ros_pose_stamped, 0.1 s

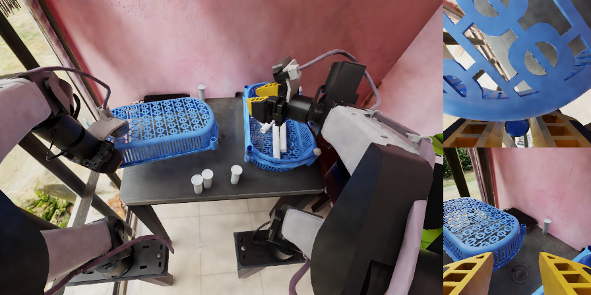R 296 -144 183, 63 74 -21, 76 -65 1, 42. L 200 222 62, 15 -12 -98, -46 -89 4, 22. Camera -88 -10 494, 60 -9 -80, -9 -99 5
right_pose: {position: {x: 0.2960, y: -0.1443, z: 0.1825}, orientation: {x: -0.704, y: -0.328, z: -0.572, w: 0.262}}
right_gripper: {position: 0.0423}
left_pose: {position: {x: 0.1998, y: 0.2219, z: 0.0617}, orientation: {x: 0.968, y: -0.233, z: 0.088, w: 0.043}}
left_gripper: {position: 0.0217}

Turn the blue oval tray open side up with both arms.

right_pose: {position: {x: 0.2840, y: -0.1108, z: 0.1782}, orientation: {x: -0.625, y: -0.367, z: -0.590, w: 0.356}}
right_gripper: {position: 0.0419}
left_pose: {position: {x: 0.2077, y: 0.2037, z: 0.1419}, orientation: {x: 0.974, y: -0.181, z: 0.132, w: 0.027}}
left_gripper: {position: 0.0000}
